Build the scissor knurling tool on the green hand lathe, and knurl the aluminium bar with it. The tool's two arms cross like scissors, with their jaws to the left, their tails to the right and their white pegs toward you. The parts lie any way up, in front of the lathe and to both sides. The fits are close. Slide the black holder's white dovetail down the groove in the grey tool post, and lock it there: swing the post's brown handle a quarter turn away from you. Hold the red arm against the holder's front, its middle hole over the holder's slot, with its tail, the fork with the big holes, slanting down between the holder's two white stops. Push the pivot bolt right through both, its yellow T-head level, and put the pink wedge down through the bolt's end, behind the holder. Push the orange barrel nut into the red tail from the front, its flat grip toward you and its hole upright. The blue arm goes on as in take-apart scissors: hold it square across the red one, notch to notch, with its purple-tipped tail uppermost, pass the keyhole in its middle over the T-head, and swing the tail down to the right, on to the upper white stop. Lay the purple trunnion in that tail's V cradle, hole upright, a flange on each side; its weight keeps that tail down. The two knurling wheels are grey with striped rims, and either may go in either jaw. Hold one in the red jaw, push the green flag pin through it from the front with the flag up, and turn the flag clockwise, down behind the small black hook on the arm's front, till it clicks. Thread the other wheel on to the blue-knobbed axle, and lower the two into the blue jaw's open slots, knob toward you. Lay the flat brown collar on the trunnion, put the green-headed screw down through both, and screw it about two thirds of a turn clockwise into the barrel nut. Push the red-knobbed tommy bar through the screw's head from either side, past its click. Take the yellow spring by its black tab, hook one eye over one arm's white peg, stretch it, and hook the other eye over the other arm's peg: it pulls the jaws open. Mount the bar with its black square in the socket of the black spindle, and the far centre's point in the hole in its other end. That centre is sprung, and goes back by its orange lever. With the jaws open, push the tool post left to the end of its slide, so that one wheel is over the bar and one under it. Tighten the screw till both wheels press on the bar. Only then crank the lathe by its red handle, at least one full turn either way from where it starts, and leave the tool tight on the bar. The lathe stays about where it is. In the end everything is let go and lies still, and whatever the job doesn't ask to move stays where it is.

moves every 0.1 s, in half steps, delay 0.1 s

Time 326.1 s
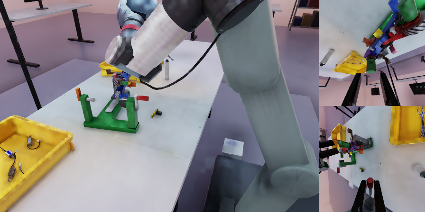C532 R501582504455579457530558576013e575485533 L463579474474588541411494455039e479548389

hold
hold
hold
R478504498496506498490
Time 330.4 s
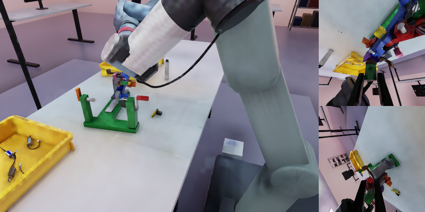C532 R453588494447565445563573526013e542514530 L461584477477587543410497457026e477547388

R506500488
R506500488
R506500486
R506498486
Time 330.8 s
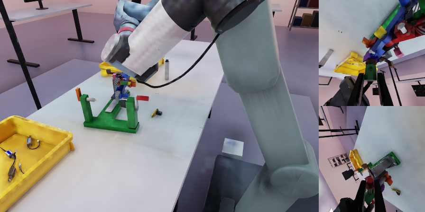C532 R454588492447565445563573526013e543513530 L461584477477587543410497457026e477547388

R508498486
R506500486
R506500482
R508500478
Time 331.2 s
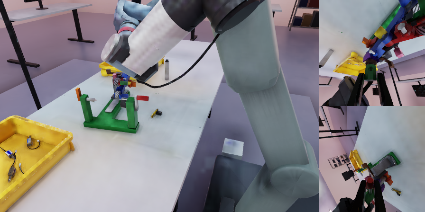C532 R454588492446565447563573526013e544512531 L461584477477587543410497457026e477547388

R510500478
R510500474498494498490
R511500472496494496490
R511500470496494496490
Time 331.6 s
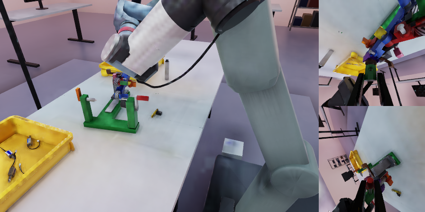C532 R454588491446566448563573527013e544511531 L461584477477587543410497457026e477547388

R511500470496494498490
R513500470496492498490
R513502468496492498490
R513502466496494496490
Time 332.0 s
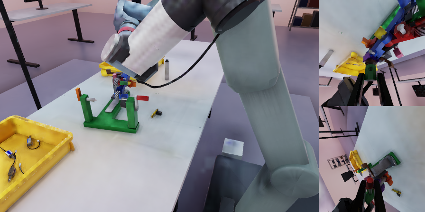C532 R454587491445566448562573527013e544511531 L461584476477587543410497457026e477547388

R513502466494494496490
R513500466494492498490
R513502466494492496490
R513502466496494496490
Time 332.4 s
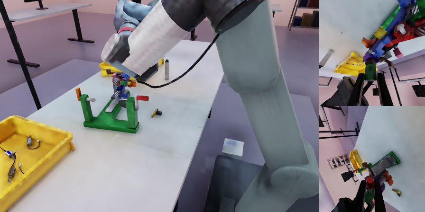C532 R455588490445566448562573527013e544511531 L461584476477588543410497457026e477547388

R513502464496494498490
R511502468496494498490
R504502492
R502500494
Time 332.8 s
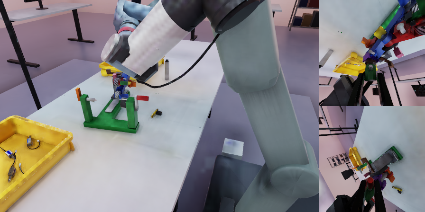C532 R457588485447565445563573527013e544511531 L461584477477587543410497457026e477547388

R502500494
hold
hold
hold
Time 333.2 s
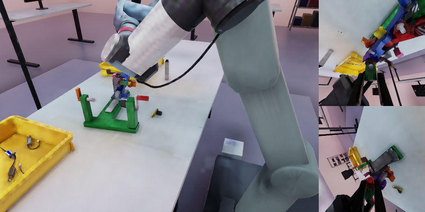C532 R457588485448565445563573527013e544511531 L461584477477587543410497456026e477547388

hold
R500500500500498500514 L500500500500500500514
R500500500500498500508 L500500500500500500509
R500500500500500500505 L500500498500500500506
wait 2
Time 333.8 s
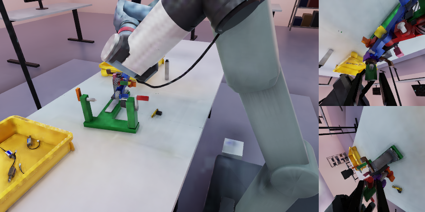C532 R457588485448565445563573528022e544511531 L461584477477587543410497457034e477547387

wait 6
R510488510 L506480490
R520474522 L512460480
R537476527506496502500 L522470484498514504500
R551484527510490504500 L530488489494526508500e476480488
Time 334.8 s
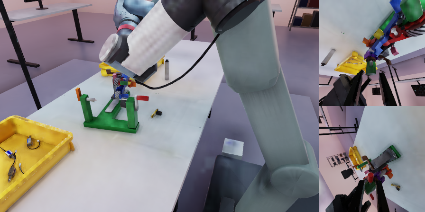C532 R460585488448566445562573529021e547508532 L463580474477587543409497458034e476546386

R567494529516484506500 L538500489492532508500e474478488
R577498531522482508500 L536502491492536508500
R583500530524480508500 L538506491492538508500
R583498532522478508500 L538506491492536508500
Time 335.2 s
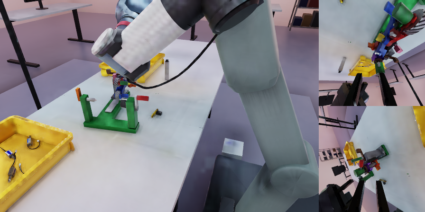C532 R474583494451570448553571547021e558501535 L471580472483589543402490482034e472544384

R581498533522480508500 L538506491492536508500
R583500530522480508500 L538504491492536508500
R579500529522482508500 L536506491492536508500
R573500529520484506500 L536510489492538508500
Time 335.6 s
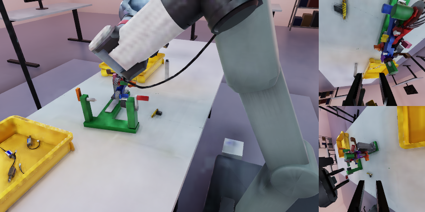C532 R491582500454576453539564566021e569492535 L479581470489591541402484510034e471542384

R556500521514486504500 L532514489492536508500
R540500515510492502500 L530516489492536508500e490486502
R520500508506496502500 L528520487492536508500e490486500
R508500502 L524524486492536510500
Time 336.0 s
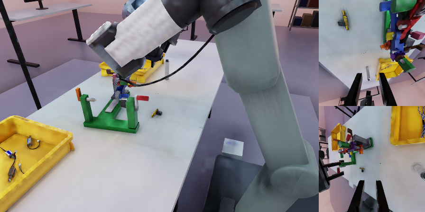C532 R501582504456579457530558576021e575485533 L485584467495592538409480537034e469540384

L522528484492536508500
L520530484490536508500
L518532482490536508500
L520530484492536508500
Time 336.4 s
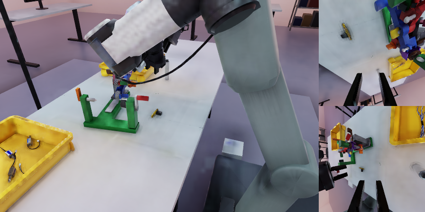C532 R502582505456579457530558576021e575485533 L490590464499595532425478562034e468539384

L518532484492536508500
L518532484492536508500
L518532482492534508500e508508504
L518530482490536508500e508510506
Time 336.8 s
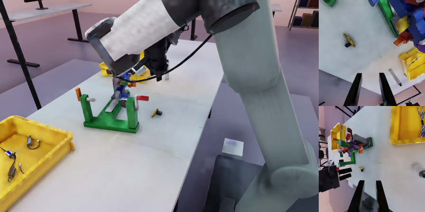C532 R502582504456579457530558576021e575485533 L494597460501596527446478581034e468539384

L522532482490536506500
L522532484492536506500
L520532486492536508500
L520532484490536508500
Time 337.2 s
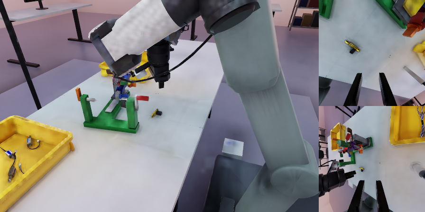C532 R502582504456579457530558576021e575485533 L498604456502598520471481594034e469540385

L518530482492536508500
L516528482492536508500
L508526480492536508500
L504524478492536508500
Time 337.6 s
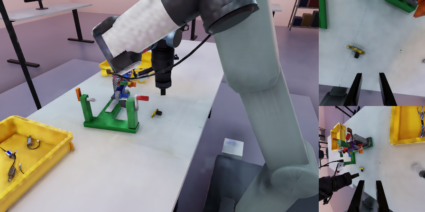C532 R502582504456579457530558576021e575485533 L501610452500599514499486599034e470539387

L495522472490536508500
L491520470490536508500e498502494
L487518470492534508500e498502490
L489520468492532506500
